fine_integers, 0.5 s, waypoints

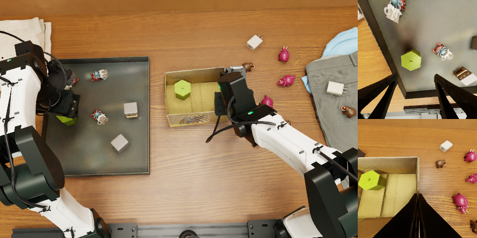R 386 -118 90, 66 2 -75, 4 -100 1, 4. L 341 359 95, 0 0 -100, -18 -98 0, 73. Camera 17 29 898, 34 0 -94, -2 -100 -1
38593,-11750,8974,-29351,-716,-11089,404,34095,35903,9517,-31256,2865,-22,7344

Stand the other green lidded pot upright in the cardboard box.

38593,-11731,8972,-29342,-719,-11083,0,33922,36406,8482,-31303,3111,220,7440
